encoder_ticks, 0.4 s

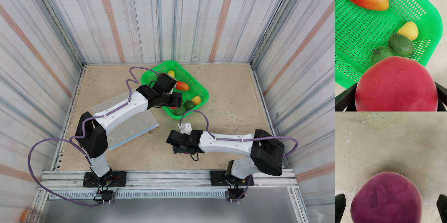R joints 67 82 46 -44 22 55, 162 -91 59, 41 0 -91, 16 -98 8, 96. L joints -45 102 89 -40 0 -34, 336 -32 184, 43 -42 -80, -26 -91 33, 72. Camera -165 3 956, 49 0 -87, -1 -100 0
2810,2986,2574,1549,2296,2671,96,1534,3210,3056,1597,2044,1664,72

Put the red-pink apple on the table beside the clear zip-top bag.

2808,2960,2607,1501,2293,2670,96,1504,3036,2887,1612,2000,1613,68
